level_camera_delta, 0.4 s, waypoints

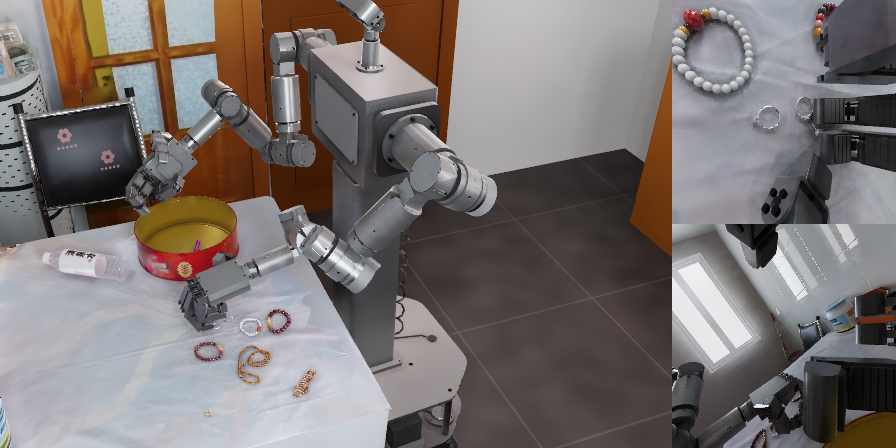R -439 1001 1651, 14 -23 -96, 34 -90 27, 95, tips -59 -41 149, -89 -149 147, -66 -170 144, -5 -90 64. L -311 1259 1450, -7 98 20, -60 12 -79, 1, tips -58 99 108, -54 105 105, -28 125 115, -11 105 32. Base. Camera 1271, 0 56 83, 100 0 0

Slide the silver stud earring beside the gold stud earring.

R500500501500500499504t500499500i501501500m501501500r500500500 L490476496500500500501t500500500i500500500m500501501r500500500 B500501499
